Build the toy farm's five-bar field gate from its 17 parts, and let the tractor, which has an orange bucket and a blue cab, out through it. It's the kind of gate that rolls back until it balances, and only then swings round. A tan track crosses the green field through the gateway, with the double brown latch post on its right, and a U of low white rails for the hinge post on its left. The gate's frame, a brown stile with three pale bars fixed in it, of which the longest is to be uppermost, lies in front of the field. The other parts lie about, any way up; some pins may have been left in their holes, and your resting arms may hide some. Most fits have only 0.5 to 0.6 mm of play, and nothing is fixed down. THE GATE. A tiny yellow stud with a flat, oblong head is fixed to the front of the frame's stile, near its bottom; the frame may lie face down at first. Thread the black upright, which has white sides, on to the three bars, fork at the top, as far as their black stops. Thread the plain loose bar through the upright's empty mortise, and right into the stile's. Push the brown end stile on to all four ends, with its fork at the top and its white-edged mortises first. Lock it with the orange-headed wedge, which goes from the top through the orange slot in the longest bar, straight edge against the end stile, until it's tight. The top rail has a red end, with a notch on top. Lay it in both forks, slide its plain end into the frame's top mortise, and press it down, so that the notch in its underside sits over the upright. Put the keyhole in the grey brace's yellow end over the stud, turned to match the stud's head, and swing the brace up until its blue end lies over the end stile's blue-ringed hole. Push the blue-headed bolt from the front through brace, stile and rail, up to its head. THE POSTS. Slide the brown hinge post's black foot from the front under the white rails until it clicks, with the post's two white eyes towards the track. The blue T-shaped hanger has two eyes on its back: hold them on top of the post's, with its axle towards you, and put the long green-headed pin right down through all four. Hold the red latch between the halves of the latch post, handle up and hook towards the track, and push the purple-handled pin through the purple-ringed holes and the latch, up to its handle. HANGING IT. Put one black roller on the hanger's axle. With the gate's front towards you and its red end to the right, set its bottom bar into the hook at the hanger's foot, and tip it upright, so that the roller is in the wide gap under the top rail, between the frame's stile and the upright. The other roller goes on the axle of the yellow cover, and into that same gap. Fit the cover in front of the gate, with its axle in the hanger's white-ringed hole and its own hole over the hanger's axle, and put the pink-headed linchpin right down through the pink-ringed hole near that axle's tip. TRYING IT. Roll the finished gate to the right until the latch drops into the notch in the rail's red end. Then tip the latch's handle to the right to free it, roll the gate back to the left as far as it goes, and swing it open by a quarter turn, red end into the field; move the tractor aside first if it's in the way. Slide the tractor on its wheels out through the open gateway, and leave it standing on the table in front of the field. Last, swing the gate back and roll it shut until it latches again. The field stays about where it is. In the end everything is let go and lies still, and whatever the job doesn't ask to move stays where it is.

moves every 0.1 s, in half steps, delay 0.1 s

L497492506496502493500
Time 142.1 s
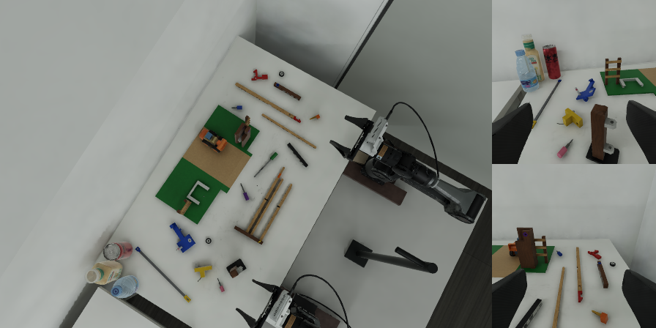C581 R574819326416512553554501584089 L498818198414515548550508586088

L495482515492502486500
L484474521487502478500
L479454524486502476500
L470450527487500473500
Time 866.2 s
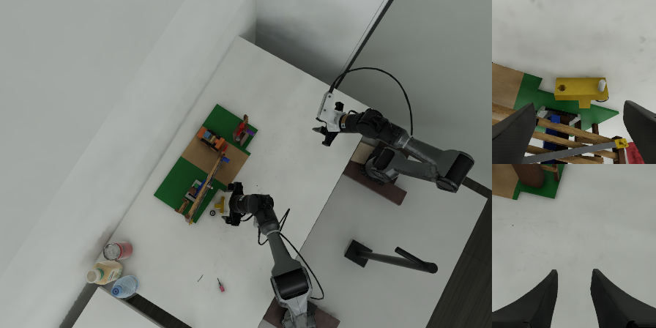C581 R559825331451584523536495593030 L481853268449586505494503400082

R527524487485500486500 L500504496
R520524483484500489500 L500504496
R519526482484500489500
R518526480482500490500
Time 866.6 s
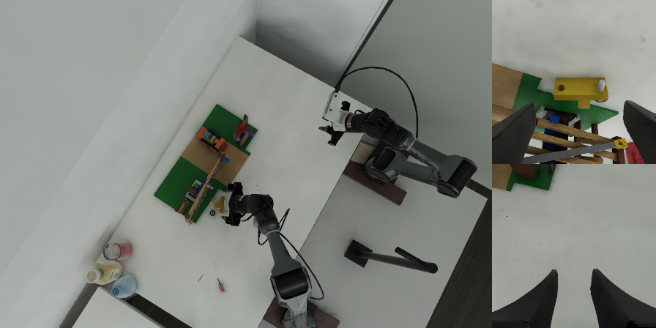C581 R564824332454585525537493593030 L481853268449586505494502400082

R518526480483500491500
R517526481483500491500
R508526479482500492500
R502526480479500492500
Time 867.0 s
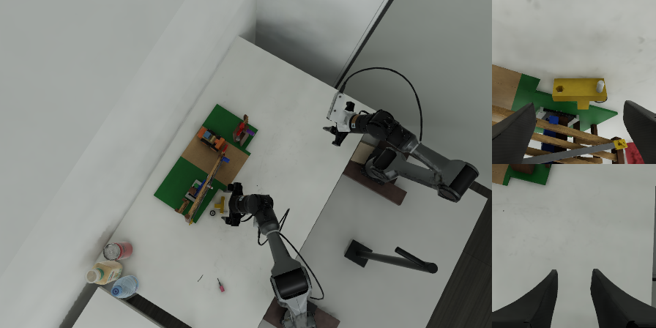C581 R567824332455585526537492592030 L481854268449586505494502400082

R498526480480500493500
R495526480480500493500
R495524480480500493500
R495524480480500493500
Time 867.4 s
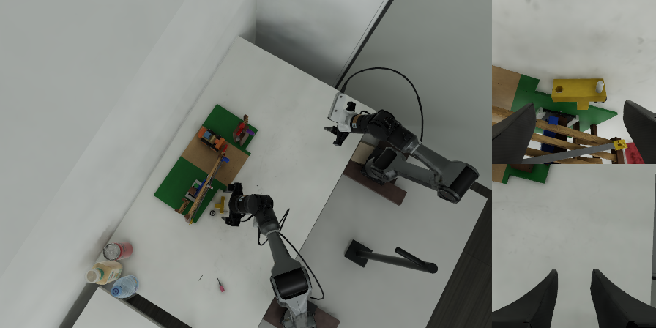C581 R568824331455586525537492592030 L481854268449586505494502400082

R495522484483500494500
R497516490488500495500
R497508495495500499500
hold
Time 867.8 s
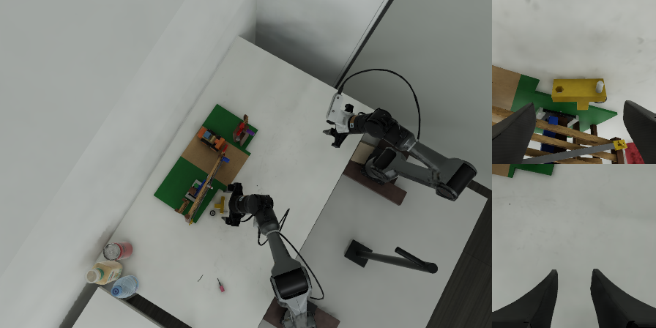C581 R568827329457588519537498593030 L481854268449586505494502400082

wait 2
L496512500
L491524501
L493522500
L491524501497500499500
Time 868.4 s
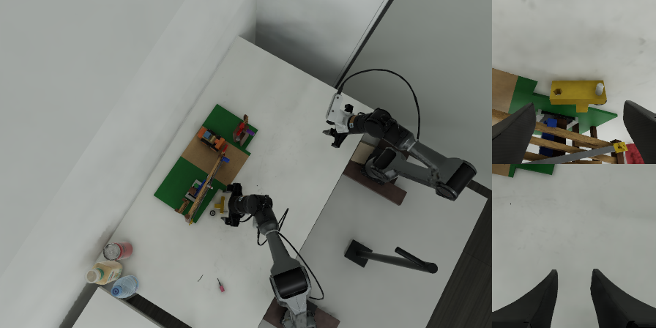C581 R567827329457588519537498593030 L480856267449586504494502400082

L492522502
L492522502
L491514505
L492512507
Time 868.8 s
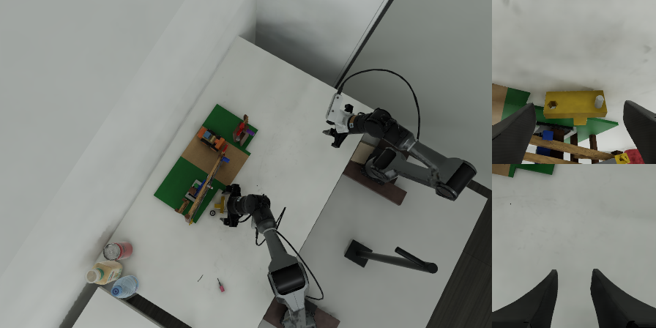C581 R567827329457588519537498593030 L479860267449586503494500400082

L493514504
L493514504
L493514504
L497508502
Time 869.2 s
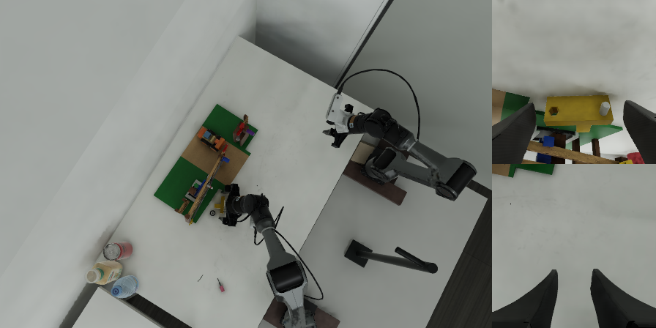C581 R567827329457588519537498593030 L478862268449586504494500400082

L499504503
hold
hold
L501500502500500500460
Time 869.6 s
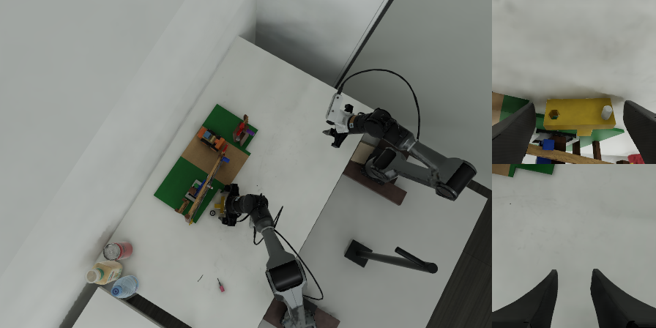C581 R567827329457588519537498593030 L478863268449586504494501400082

L501500502500500500460
L501500502500500500460
L501500502500500500460
L500500500500500500460
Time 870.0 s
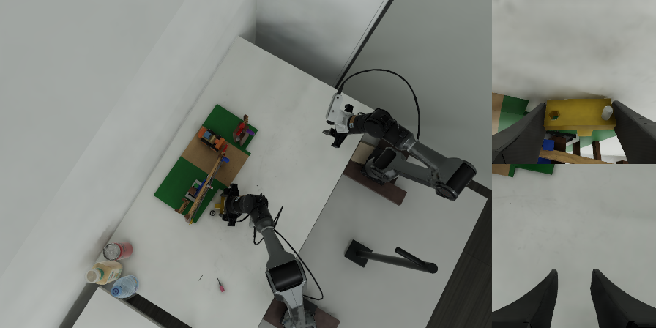C581 R568827329457588519537498593030 L478863268449586504494501400060

L501500502500500500460
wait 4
R494500494494502501500 L504482500498502501490
R486500488488506503500 L510464501497506502490
R474498476477510504500 L518454503492516507490
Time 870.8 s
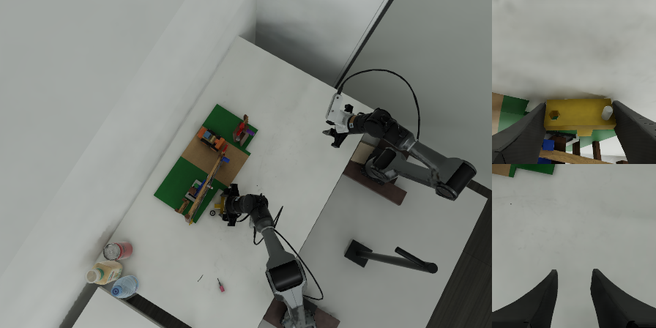C581 R567827329457589518538500593030 L478863267449586503494500400060

R466494469470514504500 L528446512491528512490
R456490461462516506500 L537446520491538517490
R450488455457518506500 L543452519489544520490
R449488449454520504500 L546458515487544522490
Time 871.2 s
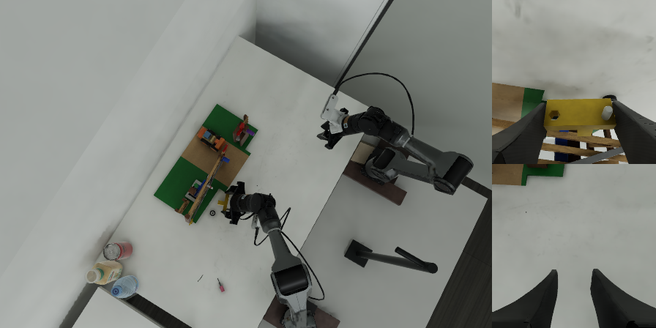C581 R563827325457590509544512589030 L481857270446584507482496402060

R449486444453520502500 L546460515488546523490
R450484443452520501500 L547460517488546523490
R451484441451520499500 L548460518488546523490
R454482437450518497500 L550462517488546523490
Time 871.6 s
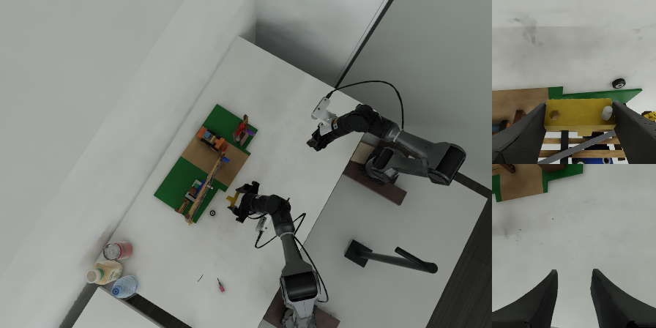C581 R553826317455589491556536575030 L490851272439577516458486410060

R454480434450518494500 L549462516488548523490
R455478431450516494500 L550464514487548526490
R456478429449516493500 L550464514487546526490
R457476428448516491500 L552466513487546526490
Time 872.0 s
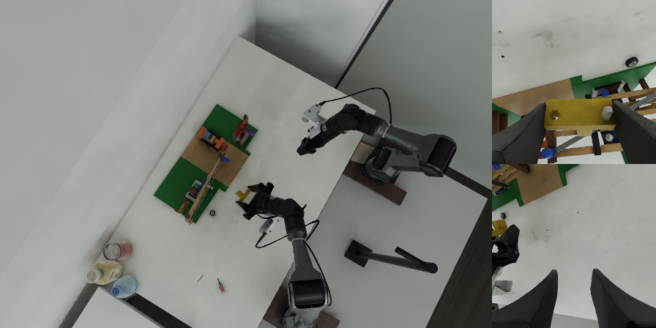C581 R545825308456586474565550557030 L498846275436572528439476424060

R460476424449514488500 L554466512489546525490
R462474423448514487500 L554468510490546527490
R462472420448512487500 L556468509490546527490
R464474424452512486500 L558470508489546529490
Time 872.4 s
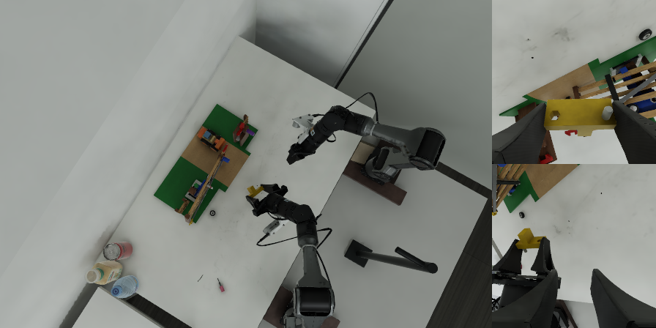C581 R537824299458581459574557535030 L507842277437566541426465442060

R465476425456510489500 L557470506489546529490
R473488435471504494500 L553472504491544528490
R480496447481500499500 L546476503492538526490
R485496458489498504500 L537480499494530522490
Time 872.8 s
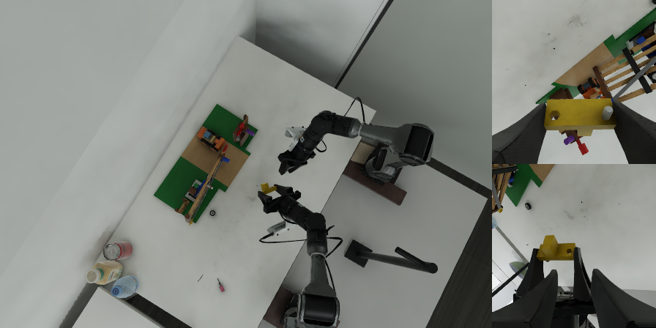C581 R531825291461576448581556520030 L517838279442561554419455463060

R493490469491496505500 L528482500495524519490
R502486476492496502500 L521484497495518519490
R507480480492494502500 L517486497496516516490
R509478481493494504500 L511488496496514516490
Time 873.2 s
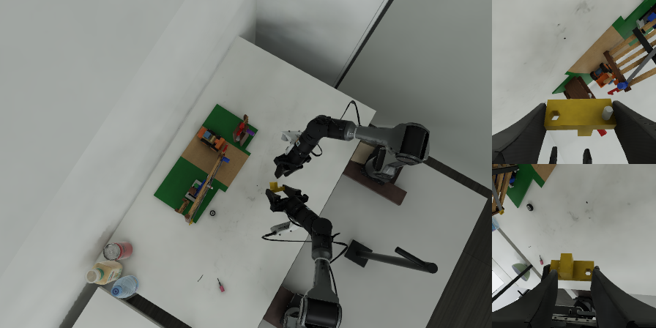C581 R528827289459575448581556518030 L523837279446558561417449475060

R509478481493494504500 L504490495496510514490
R509478481493494504500 L504490495496510514490
R510480482495494503500 L507490496497510515490
R510484485497494502500 L509488495497510515490
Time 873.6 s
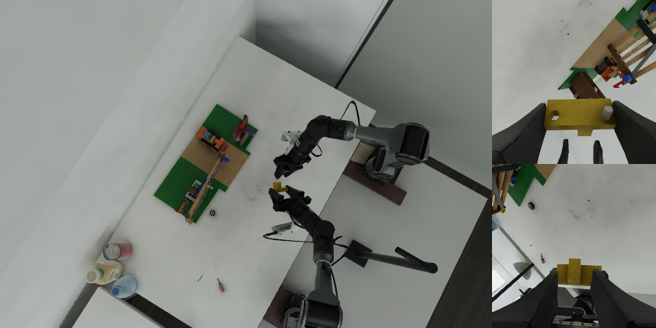C581 R528826288459574447580557517030 L526836279448557563418447480060

R507490489 L502490496498506513490
R504494495 L495490496497502511490
L492492495497500511490
L492492495499500510490
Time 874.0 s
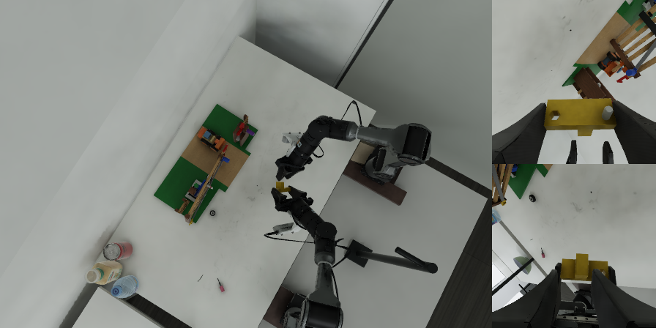C581 R529824286460573445580558519030 L527836279449557565418445484060

L491492496499500510490
L491492496499500510490
L490494494500498507490
L491494496500498507490
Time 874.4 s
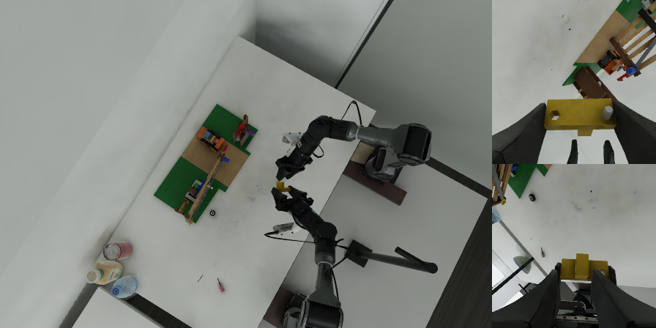C581 R529824286460573445580558519030 L527835279449556565419444485060

L494496497
L496498498
hold
hold
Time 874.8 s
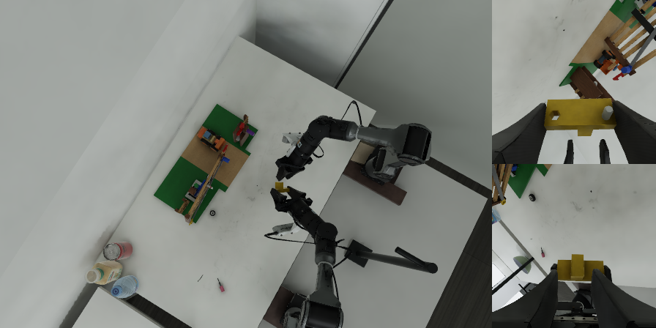C581 R529824286460573445580558519030 L526835279447555565420442484060

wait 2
R497510490497502499500
R495520484
R495520487
R491524489
R489526490
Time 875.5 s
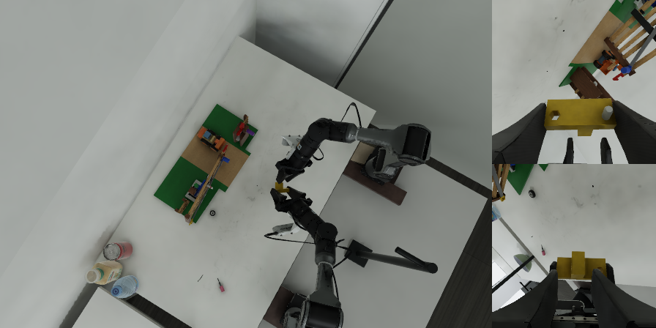C581 R529825284460572444579558518030 L526835279447555565420442484060

R489528490
R492524495
R492524495
R492524495
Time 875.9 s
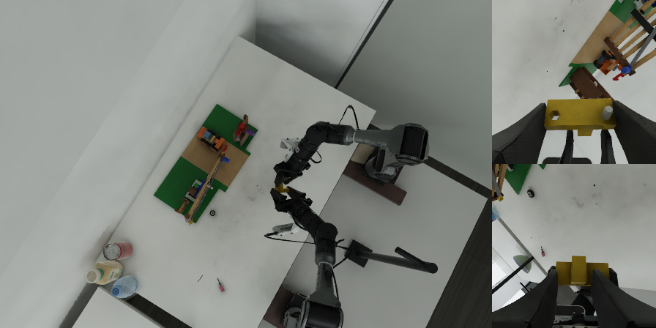C581 R528827282460572444579559518030 L526835279447555565420442484060

R491526493
R490524494
R494520497
R496516500
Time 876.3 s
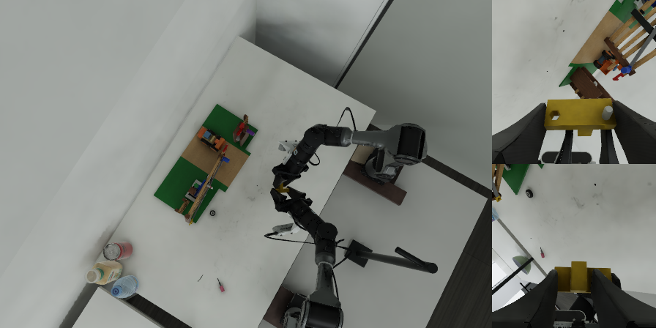C581 R527829281460572444579558518030 L526835279447555565420442484060

R499512503
R499512503
R499512503501502497495
R499512503501502497495
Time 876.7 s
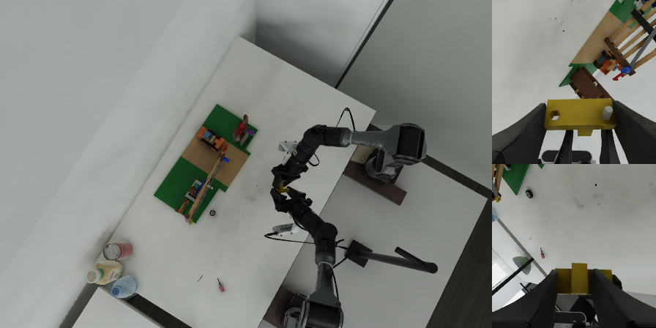C581 R526830280459572444579558518029 L526835279447555565420441484060

R501510502501502497495
R501506502502502499495
R501504502500502500495
R500502500500502500495
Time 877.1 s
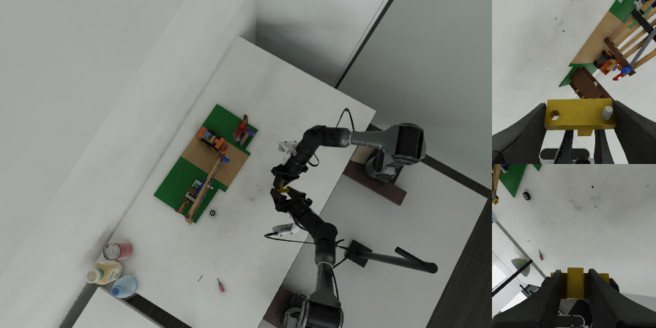C581 R526831281460573444580558517021 L526835279447555565420441484060

R500500500500500500495
R498498501500500500495
R500498500500500500495
R500498500500500500495
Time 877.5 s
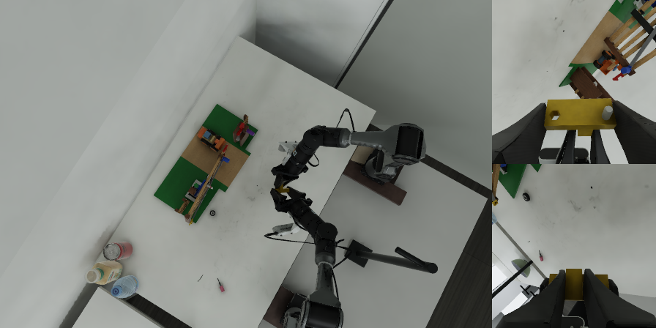C581 R526831281459573445580558517015 L526835279447555565420441484060

R500498500500500500495
R500498500500500500495
R500498500500500500495
R500498500500500500509
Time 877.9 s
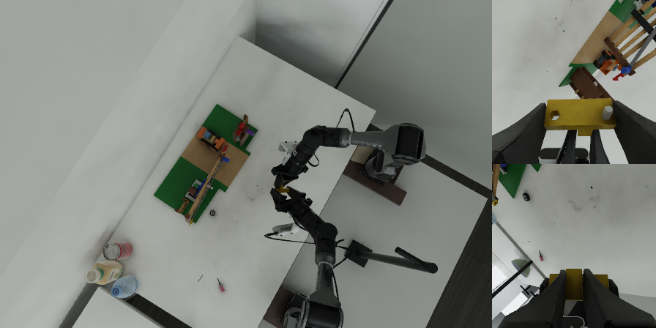C581 R526831281459573445580558517014 L526835279447555565420441484060

hold
hold
hold
L500500500500500500518
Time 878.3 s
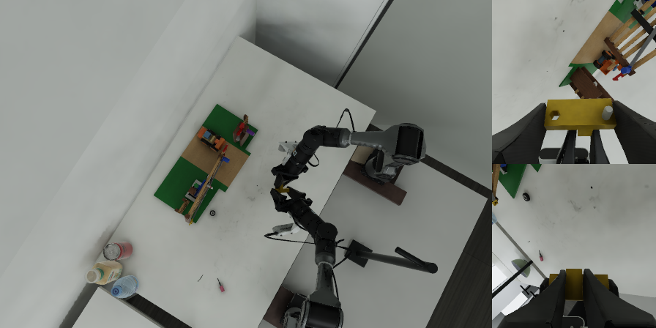C581 R526831281459573445580558517014 L526835279447555565420441484060

L500500500500500500518
L500500500500500500516
hold
hold
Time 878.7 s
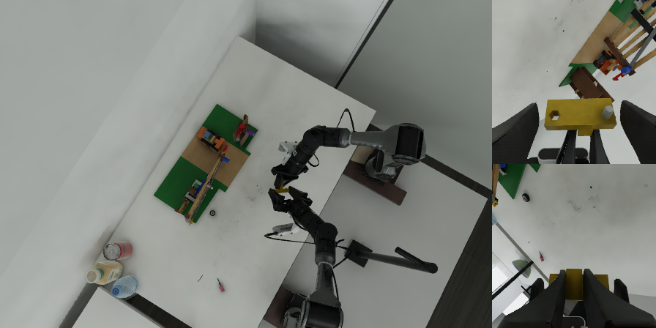C581 R526831281459573444580557516014 L526835279447555565421441484077

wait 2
L506494490
L511486480499498498500
L518480471
L521480465
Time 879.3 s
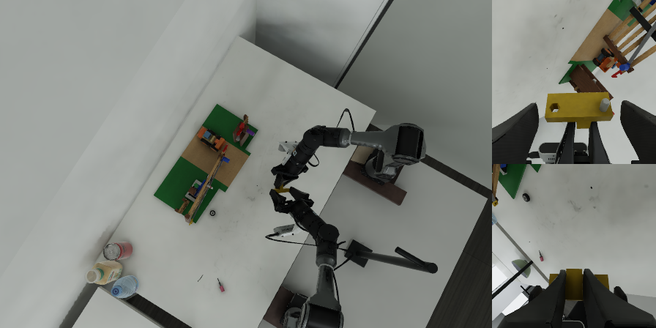C581 R526831281459573445580557516014 L528833278447554566420442484077

L515490475
L507500484
L502508492
L501510495
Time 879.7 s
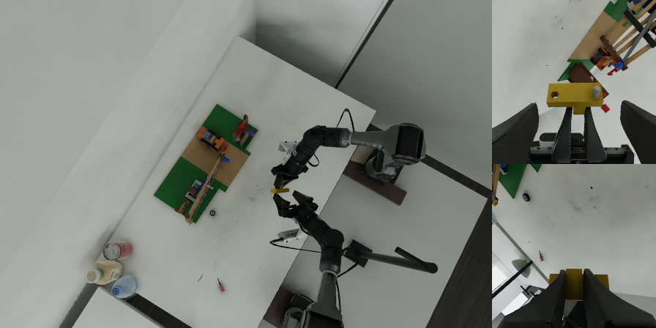C581 R526831281459573445580557517014 L530829274447554565420442483077

L501510497
L501510497
L501508497
L501506497
L500506500
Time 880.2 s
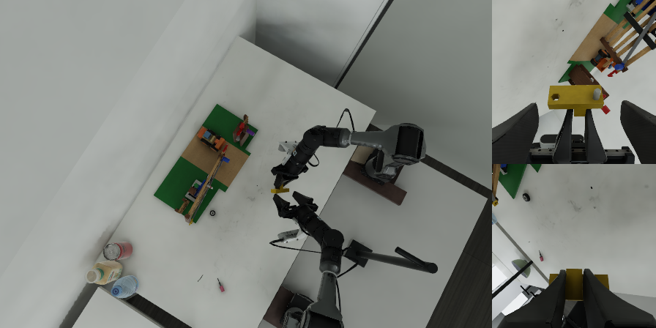C581 R526831281459573445580557517014 L530830274446554565420442483077

L500504500
hold
hold
R501486497502492503500 L501492490501494497460
R502470492503486505500 L499482479503490494460
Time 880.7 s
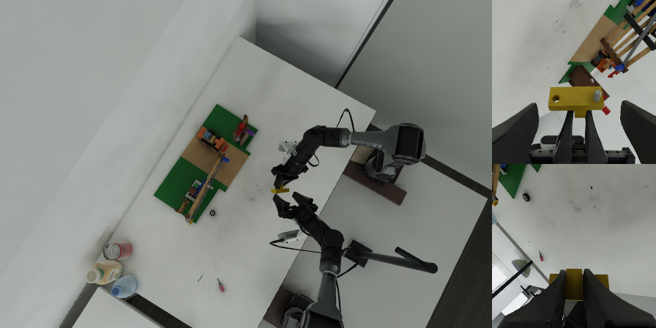C581 R526831281460573444580558517014 L530830274446555564420442483070

R501470490509476511500 L485484471505478488475
R498478489512470516500 L469486467504470484494
R498490489515464521500 L467496471503470482500
R497496488516460523500 L471498478504472484500
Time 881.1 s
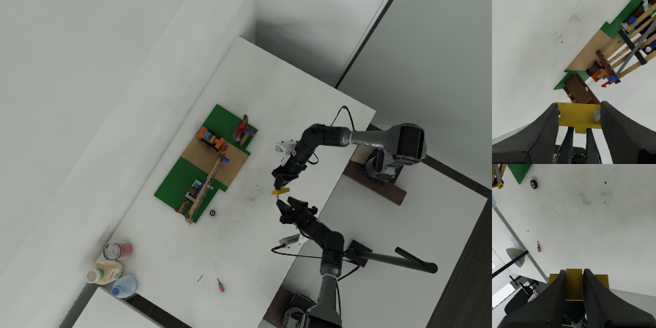C581 R526827279462573443573562530014 L528830269443558558419447475038

R495506487516460523500 L476496486504478486500
R495510487516460523500 L482494492505482488500
R493512488515460526500 L484496493504484491500
R492514486515460526500 L487496494504486491500
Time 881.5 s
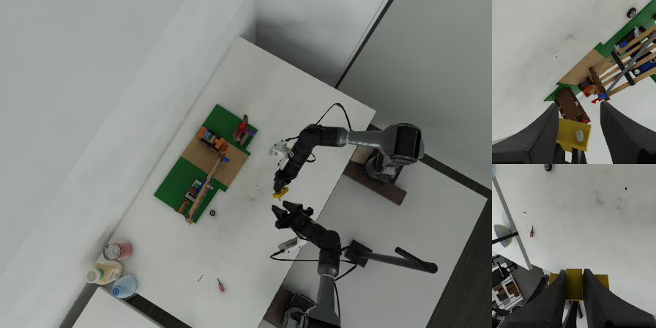C581 R526826278465573441554567551014 L525831265441562551419451466038

R494516485513460527500 L488496495504486491500
R494516485512460525500 L488496495504486491500
R494516485511460526500 L488498495504486491500
R493516483511460526500 L487500494504486491500
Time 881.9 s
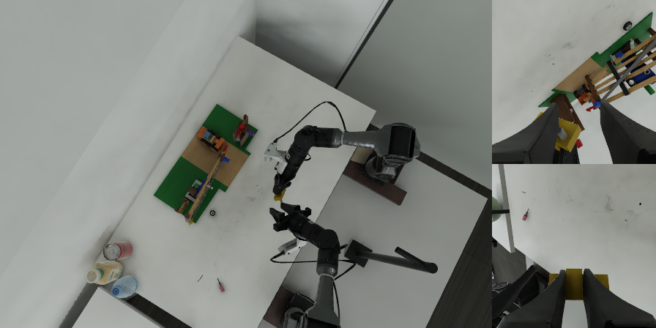C581 R526829276469573440529568567014 L523832263440565547420454461038

R494516482509460527500 L483504491505482488500
R494516482509460527500 L481506488504476484500
R494518482507462528500 L479514480504468479500
R494518482507462528500 L478520474502462476500
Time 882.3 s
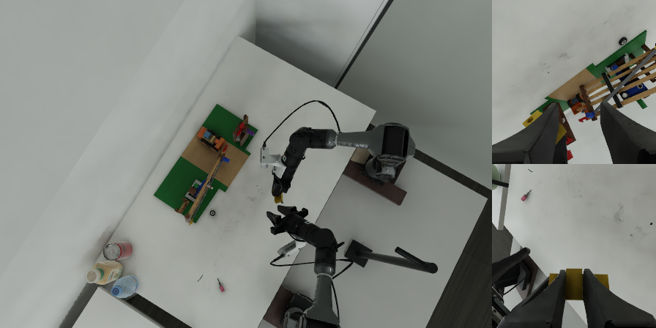C581 R525832275472573438502565576014 L521834261440569540422458454038

R494518482507462528500 L479526468502458471500
R494518482506460529500 L481530467501458469500
R496518481506460529500 L486534469501456469500
R498520480505460527500 L491534468501456469500
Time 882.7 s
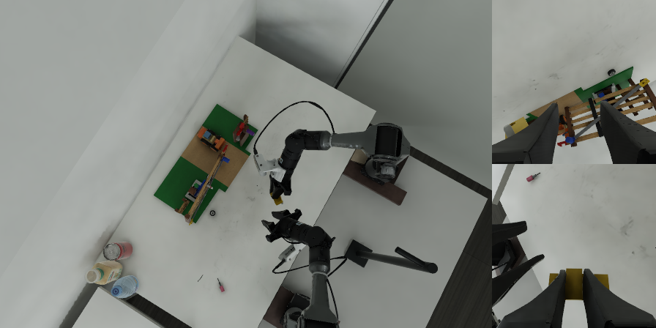C581 R524836274474573437477559578014 L518837255441576528428467439038

R499520479505462527500 L495534473501456469500
R499520479503462528500 L498534473502456468500
R499520479503462528500 L504534475502454468500
R498522480502462531500 L507534477502454468500
